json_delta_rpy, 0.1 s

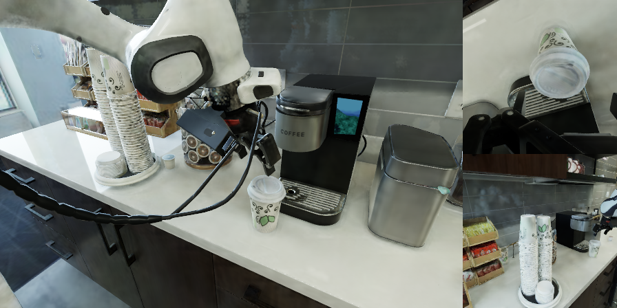R 579 -298 202, 32 -12 -94, 33 95 -1, 88. Camera 178 -533 478, 70 53 -47, 59 -81 -3

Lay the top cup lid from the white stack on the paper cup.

{}
